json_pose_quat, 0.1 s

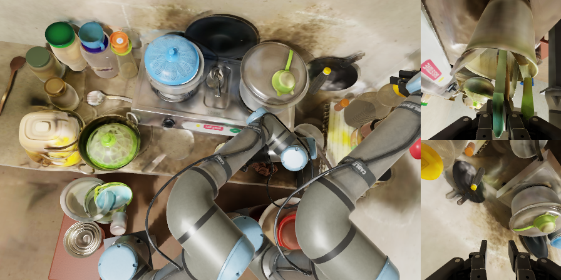R 343 -684 500, 63 21 -75, -37 93 -5, 33. L 281 -203 152, 18 84 -51, -97 9 -20, 17. Camera 76 9 1203, 25 -16 -96, -21 -97 11
{"right": {"position": [0.343, -0.684, 0.500], "rotation": [0.354, -0.188, 0.915, 0.044], "gripper": 0.033}, "left": {"position": [0.281, -0.203, 0.152], "rotation": [0.422, -0.620, 0.607, 0.264], "gripper": 0.017}}

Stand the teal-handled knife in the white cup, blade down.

{"right": {"position": [0.343, -0.684, 0.501], "gripper": 0.032}, "left": {"gripper": 0.036}}
